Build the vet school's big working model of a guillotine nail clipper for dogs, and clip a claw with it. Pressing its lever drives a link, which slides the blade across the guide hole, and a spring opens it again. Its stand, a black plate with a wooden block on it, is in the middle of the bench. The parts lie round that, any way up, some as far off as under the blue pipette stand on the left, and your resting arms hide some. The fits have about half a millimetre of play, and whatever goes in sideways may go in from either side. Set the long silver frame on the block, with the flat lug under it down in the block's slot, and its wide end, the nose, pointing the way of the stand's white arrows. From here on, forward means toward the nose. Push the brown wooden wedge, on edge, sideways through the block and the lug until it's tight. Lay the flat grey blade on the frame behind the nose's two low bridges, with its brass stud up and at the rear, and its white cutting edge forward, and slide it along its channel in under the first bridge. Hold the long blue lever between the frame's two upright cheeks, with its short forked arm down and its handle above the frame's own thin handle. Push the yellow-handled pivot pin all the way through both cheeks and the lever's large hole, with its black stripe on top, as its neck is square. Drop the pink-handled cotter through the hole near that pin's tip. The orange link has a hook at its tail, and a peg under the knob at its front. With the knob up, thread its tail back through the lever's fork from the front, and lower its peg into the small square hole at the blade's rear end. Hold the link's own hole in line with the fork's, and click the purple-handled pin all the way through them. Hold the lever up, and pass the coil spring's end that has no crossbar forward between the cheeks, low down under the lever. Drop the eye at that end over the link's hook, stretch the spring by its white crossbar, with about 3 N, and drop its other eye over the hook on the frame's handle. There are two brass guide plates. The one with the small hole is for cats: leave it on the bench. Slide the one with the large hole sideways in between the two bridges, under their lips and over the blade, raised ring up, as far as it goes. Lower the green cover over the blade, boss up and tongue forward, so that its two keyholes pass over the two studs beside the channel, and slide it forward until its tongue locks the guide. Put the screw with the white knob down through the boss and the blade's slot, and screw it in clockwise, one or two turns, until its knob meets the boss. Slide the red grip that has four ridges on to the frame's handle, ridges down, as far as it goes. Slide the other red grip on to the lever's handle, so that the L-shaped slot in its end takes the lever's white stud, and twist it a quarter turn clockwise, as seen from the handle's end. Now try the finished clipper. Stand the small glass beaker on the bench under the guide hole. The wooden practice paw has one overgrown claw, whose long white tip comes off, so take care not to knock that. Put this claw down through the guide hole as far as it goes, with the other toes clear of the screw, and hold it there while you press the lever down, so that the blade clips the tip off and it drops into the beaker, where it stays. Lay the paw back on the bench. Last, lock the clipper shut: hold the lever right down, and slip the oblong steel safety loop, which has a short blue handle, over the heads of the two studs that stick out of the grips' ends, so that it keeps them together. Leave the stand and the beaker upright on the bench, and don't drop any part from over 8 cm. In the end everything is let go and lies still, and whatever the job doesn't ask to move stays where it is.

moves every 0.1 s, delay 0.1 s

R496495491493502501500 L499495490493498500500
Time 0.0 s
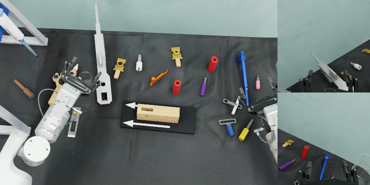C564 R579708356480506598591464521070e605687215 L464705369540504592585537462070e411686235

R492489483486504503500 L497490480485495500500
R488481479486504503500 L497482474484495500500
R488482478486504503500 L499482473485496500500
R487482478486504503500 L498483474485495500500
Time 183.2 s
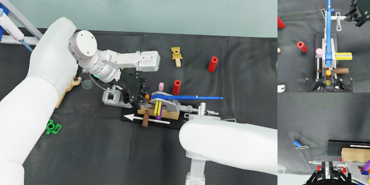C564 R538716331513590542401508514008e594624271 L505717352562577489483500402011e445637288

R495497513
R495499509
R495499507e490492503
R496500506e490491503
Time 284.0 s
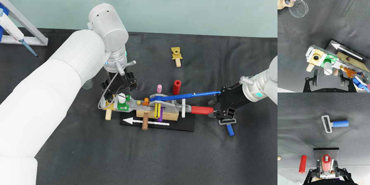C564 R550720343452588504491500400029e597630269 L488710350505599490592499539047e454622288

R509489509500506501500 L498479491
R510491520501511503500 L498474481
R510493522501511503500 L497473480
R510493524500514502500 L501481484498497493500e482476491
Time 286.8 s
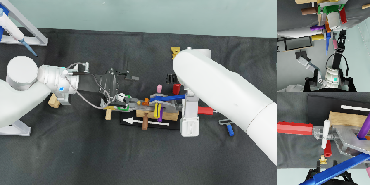C564 R528715363498592539400500497029e576640276 L497689343593537507500483599047e410629274

R497505501499504500500 L496497505492489491500
R498504501 L496500504494492494500
R499502500 L498501501498497498500
hold
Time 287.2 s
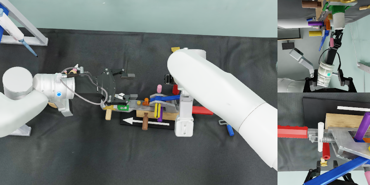C564 R527717363500592538400500500029e573641276 L496688345595529515487493599047e407631272

hold
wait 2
R500509504500502501500
R500516506500504501500
R501517505500504500500
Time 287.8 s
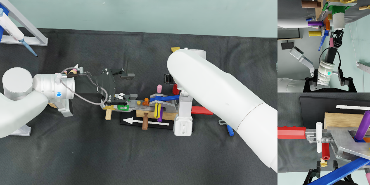C564 R527720365500592538400499503029e572643276 L496688345595529515486493599047e407631272

R500511503
R501509503
R501509504
R501509503
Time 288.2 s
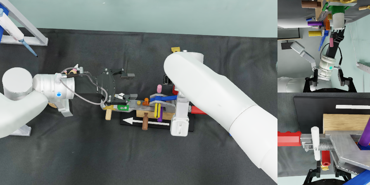C564 R527724366500592539400498505029e568644276 L496688345595529515486493599047e407631272

R501508502
R501505501
R501505502
R501506503
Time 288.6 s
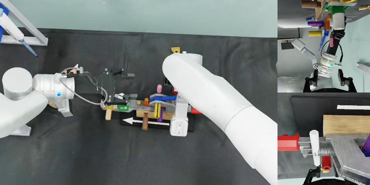C564 R527726367500592539400498505029e566645276 L496688345595529515486493599047e407631272

R502506502
R501504500
hold
hold
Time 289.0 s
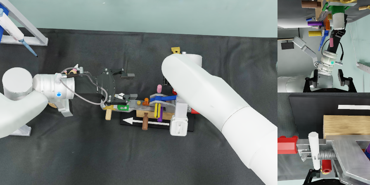C564 R527728367500592538400498505029e564646276 L496688345595529515486493599047e407631272

hold
hold
R501500500500501499478
R501500500500501500478
R499500500500500501487
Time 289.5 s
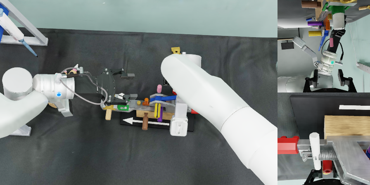C564 R527728367502592538400499506020e564646276 L496688345595529515486493599047e407631272

R500500500500500500489
R500500500500500500489
R500500500500500500489
hold
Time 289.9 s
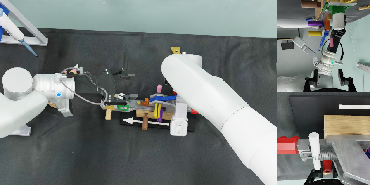C564 R527728368501592538400499506020e564646276 L496688345595529515486493599047e407631272

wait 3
R500491500 L497499503496495496500
R500482500 L495497506491489491500
R506473500501500505490 L493500506489488490500
R513469498501500510490 L493501505490488491500
R525470497501500513490 L492501506490488491500
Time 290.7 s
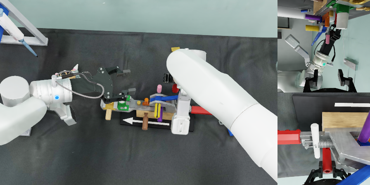C564 R528721366496592538400494505020e571644276 L494686348594520527471507596047e404633269

R529472496501500516490 L492500505489488490500
R520484497500500510490 L495501502493493494500
R521485497501501509490 L495502501494494495500
R519479492501499514490 L493501506491491492500
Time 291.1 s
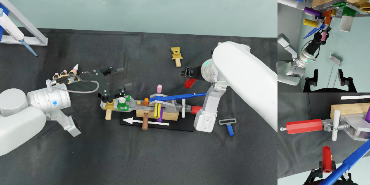C564 R536712365480590539403476505020e590641272 L491686350591514538460522589047e401634266

R523485496501501510490 L495502503493494495500
R523485495501501510490 L495503502493494495500
R521481491501499513490 L493501505491491493500
R525484495501501510490 L494503502493493495500
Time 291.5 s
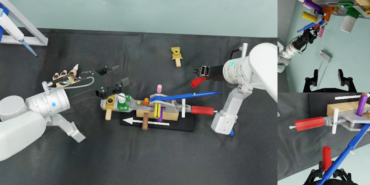C564 R544705362464584540409459503020e602641265 L489687352588510547452536580047e400636264

R524484493501501510490 L494502502493494494500
R523481489501500513490 L492503504491492493500
R526483492501501510490 L493504502493493495500
R525484490501501511490 L494503502492493494500
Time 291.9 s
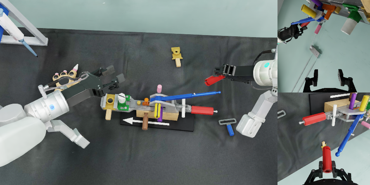C564 R553698358451577541417445503020e612640257 L486687354583509555448549570047e398637262

R523480487501501514490 L492504504490491492500
R523486490500501510490 L494504502493494494500
R518488488501501511490 L493505501492494494500
R515487486502501514490 L491505503489491492500
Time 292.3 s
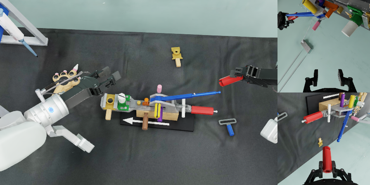C564 R561690353437564543429429502020e620641249 L482689356576509564446563556047e396638260

R514493489500501509490 L494504501493494495500
R507496489500501509490 L494504500492495494500
R501494487501500513490 L491505502490493492500
R504499489501501510490 L494504501493494495500
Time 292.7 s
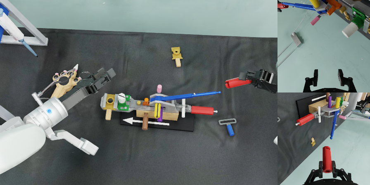C564 R564687349428554544440420501020e624642243 L480690357571510570448574543047e395638259

R501501491500501508490 L495505501493494495500
R498499492500500508490 L493504501492494493500
R498500492501500507490 L493505500492495494500
R499500494501501505490 L494505500492495494500
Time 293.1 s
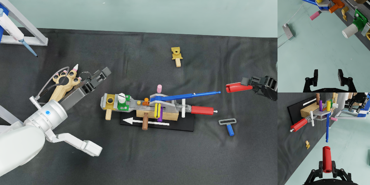C564 R564686345422544545451413501020e626644239 L477692358566513574451582529047e394639257

R500501496500501503490 L495504501493495494500
R499499497500500503490e502496498 L495505500493495494500
R499499498e502495499 L495505500494496495500
L498503499497498498500
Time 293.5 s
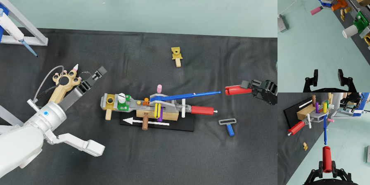C564 R563687343420540546456410501020e627644237 L474694358561515578456588517047e394639256

R500498500
R500498500
hold
hold
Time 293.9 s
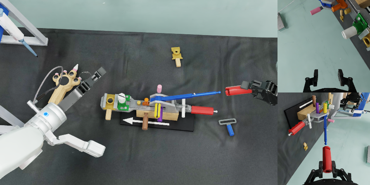C564 R563687343420540546456410501020e627644237 L474694358561516578457589515047e393639256

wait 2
R498502500501500501490
R496504501
R495506500
R494505500
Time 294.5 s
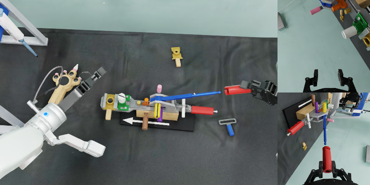C564 R562687344420538546457410500020e627644237 L474694358560516578457589515047e393639256

R495504500
R496504499
R497502499
R498502499
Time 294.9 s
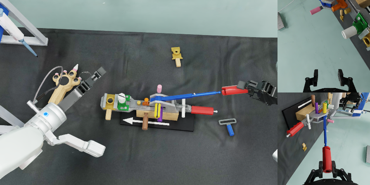C564 R561688344420538546457410500020e626645237 L474694358560516578457589515047e393639256

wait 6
R500501500
R499501500498500500490
R498502500
R498500501
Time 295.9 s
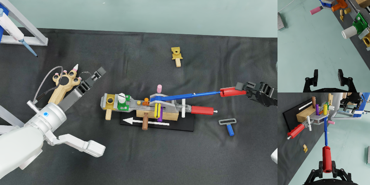C564 R560689343420539545457410501020e626645238 L474694358560516578457589515047e393639256

R499501501
R498501501
R497502501
R496502500
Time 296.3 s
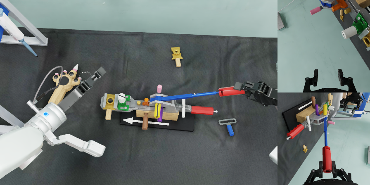C564 R559689344420539546457410501020e626645238 L474694358560516578457589515047e393639256

R496503500
R495502500
R495502500
R495502499
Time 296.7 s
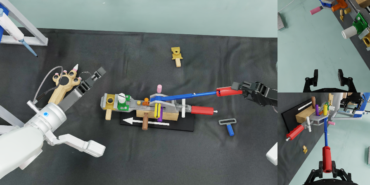C564 R558690344420539546456410501020e626645239 L474694358560516578457589515047e393639256

R494503499
R493504500
R494502500
R494502499
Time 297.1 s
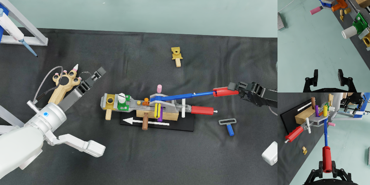C564 R556691344420539546457410501020e625646239 L474694358560516578457589515047e393639256

R494503500
R493503499
R493503500
R493504500
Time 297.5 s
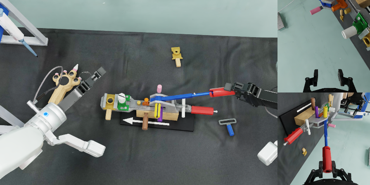C564 R554692345420539546456410501020e625646240 L474694358560516578457589515047e393639256

R493504499
R493503499
R493503500
R493503500
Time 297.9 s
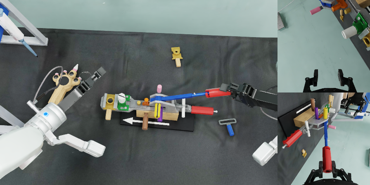C564 R552693345420539546457410501020e624647241 L474694358560516578457589515047e393639256

R493504499
R493504499
R493503499
R493503500
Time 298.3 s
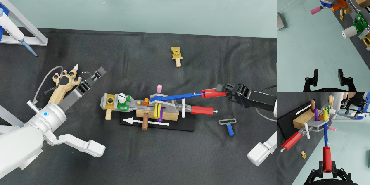C564 R549694345420539546457410501020e623648241 L474694358560516578457589515047e393639256

R492503500
R494503499
R495502499
R495502499
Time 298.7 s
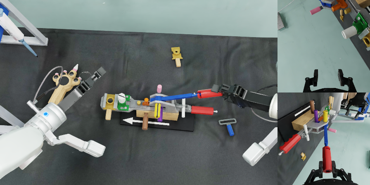C564 R547695345420539546457410501020e623648242 L474694358560516578457589515047e393639256

R495502500
R496502499
R496502500
R496502500
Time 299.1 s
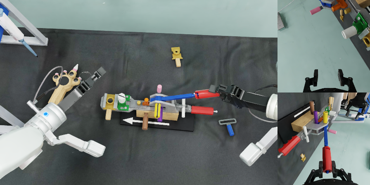C564 R546696345420539546457410501020e622649243 L474694358560516578457589515047e393639256

R496502499
R497502499
R496502500
R496502500
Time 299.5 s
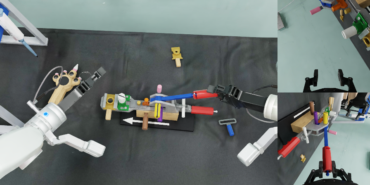C564 R544696345420539546457410501020e622649243 L474694358560516578457589515047e393639256

R498502500
R499501500
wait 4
R500501499493503501506
R501500499486506502500
